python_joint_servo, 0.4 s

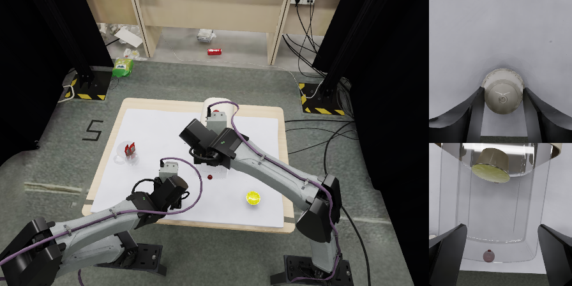R joints 58 117 113 -62 32 47, 301 46 190, 64 2 -77, 7 -100 3, 78. L joints -44 62 23 -20 -28 -37, 204 197 44, 67 1 -75, 1 -100 0, 41. Camera -88 25 880, 54 3 -84, 7 -100 1
right.servo_j([1.017, 2.036, 1.974, -1.080, 0.560, 0.814])
right.gripper.move(0.078)
left.servo_j([-0.772, 1.075, 0.409, -0.341, -0.495, -0.639])
left.gripper.move(0.041)

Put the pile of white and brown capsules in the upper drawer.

right.servo_j([1.025, 1.738, 1.674, -1.070, 0.538, 0.787])
left.servo_j([-0.876, 1.018, 0.602, -0.640, -0.554, -0.748])
left.gripper.move(0.030)
